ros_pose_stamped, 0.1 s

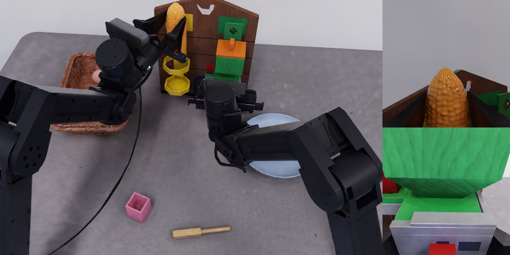R 530 -49 115, 98 -4 -21, -4 -100 -1, 60. L 551 77 287, 81 -51 31, -53 -85 0, 41. Camera -131 -16 743, 64 5 -77, 9 -100 0
right_pose: {position: {x: 0.5302, y: -0.0488, z: 0.1154}, orientation: {x: 0.777, y: -0.021, z: 0.629, w: 0.010}}
right_gripper: {position: 0.0600}
left_pose: {position: {x: 0.5506, y: 0.0767, z: 0.2865}, orientation: {x: 0.564, y: -0.164, z: 0.779, w: 0.222}}
left_gripper: {position: 0.0410}

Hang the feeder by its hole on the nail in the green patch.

right_pose: {position: {x: 0.5299, y: -0.0469, z: 0.1084}, orientation: {x: 0.781, y: -0.012, z: 0.624, w: 0.009}}
right_gripper: {position: 0.0184}
left_pose: {position: {x: 0.5506, y: 0.0767, z: 0.2868}, orientation: {x: 0.563, y: -0.163, z: 0.779, w: 0.222}}
left_gripper: {position: 0.0000}
